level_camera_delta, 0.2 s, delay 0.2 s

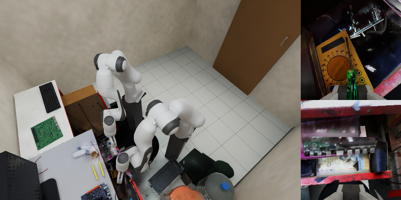R -323 1199 477, -15 99 -7, -44 -1 90, 0. L -220 1265 250, -18 98 -6, 8 7 99, 12. Camera 1429, 0 81 59, 100 0 0

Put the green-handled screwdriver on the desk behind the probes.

R500500500500500500500 L514427507500500500488
